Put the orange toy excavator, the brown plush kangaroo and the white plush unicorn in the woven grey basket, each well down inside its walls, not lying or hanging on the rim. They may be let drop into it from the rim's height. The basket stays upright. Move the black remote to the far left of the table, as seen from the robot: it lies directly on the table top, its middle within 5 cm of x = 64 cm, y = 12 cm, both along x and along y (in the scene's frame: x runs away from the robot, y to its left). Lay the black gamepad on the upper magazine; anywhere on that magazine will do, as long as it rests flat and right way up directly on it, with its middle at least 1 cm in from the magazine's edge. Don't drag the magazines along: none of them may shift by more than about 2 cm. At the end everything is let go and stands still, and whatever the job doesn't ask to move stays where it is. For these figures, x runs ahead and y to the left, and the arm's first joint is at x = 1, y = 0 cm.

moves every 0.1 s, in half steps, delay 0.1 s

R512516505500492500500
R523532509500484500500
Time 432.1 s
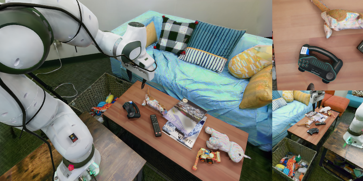C547 R501648399499600502575502434086e435529316

R549560519500458500500
R570584528500436498500
R584596533498418498500
R588602537498406498500
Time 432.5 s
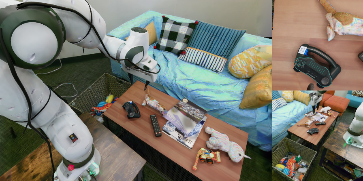C547 R505656401499600502587502451086e441530321

R586598539498400500500
R586592541498398498500
R586588541498396498500
R588588539500396496500
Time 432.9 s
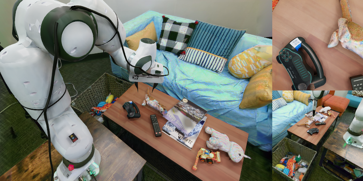C547 R515670405498600501600502498086e454533333

R590590540500400496500
R592594538500404496500
R584586537500420496500
R576578537502434498500
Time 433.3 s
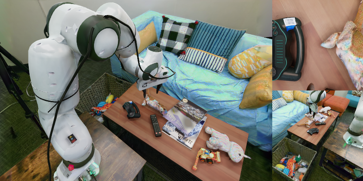C547 R526683409499600499589501546086e466540342

R560560534502454498500
R550544531504468498500
R535524524504480498500
R525510520504488498500
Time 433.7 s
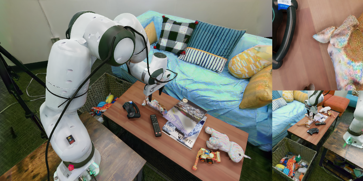C547 R533693412499600499577502564086e475547348

R517500513502492498500
R515496511502494498500
R512496507502494498500
R512496507
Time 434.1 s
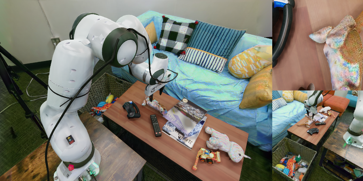C547 R534693413499600499575501566086e476549349

R510498505
R508500502
R504502500
hold
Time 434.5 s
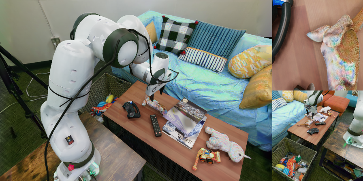C547 R536693413500600500574501568086e477549348

hold
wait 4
R497514510
R497530520
R497562522
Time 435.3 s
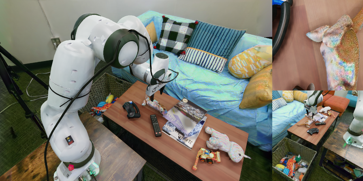C547 R536694414500600500573500568086e478550349

R497588522500498500500
R497602516
R501606512
R504590508
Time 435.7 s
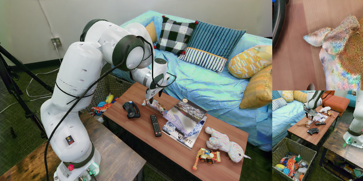C547 R535705416499600501571500570086e482555353

R508574506498506498500
R510554505498506496500
R510540505498504496500
R508522504498504496500
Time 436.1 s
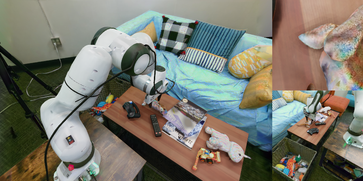C547 R534716416498600501572500570086e487563357

R506510502496504498500
R506502500496504498500
R504500500496504498500
R502500498496504498500
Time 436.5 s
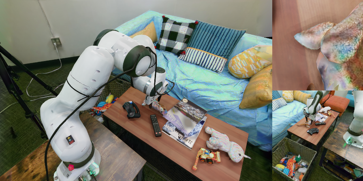C547 R535718417499600502571500570086e488565358

R502500496496504498500
hold
hold
R500500498498502500460
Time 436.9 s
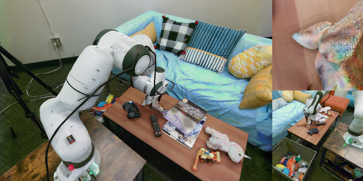C547 R535718417500600501572500569086e487565359

R500500498498502500460
R500500496498500500460
R498500498500500500460
R498498498500500500460
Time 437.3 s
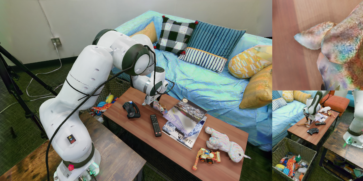C547 R535719417500600500573500569059e487565359

R498498498500500500460
R498498498500500500460
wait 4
R498480498
R498460498
R498420498
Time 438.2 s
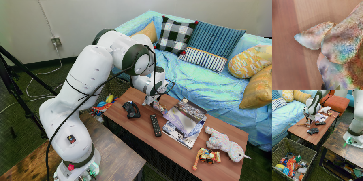C547 R535718417500600500573500569059e486564359

R498382498
R480352505500502502490
R459338508
R418356525502512502490
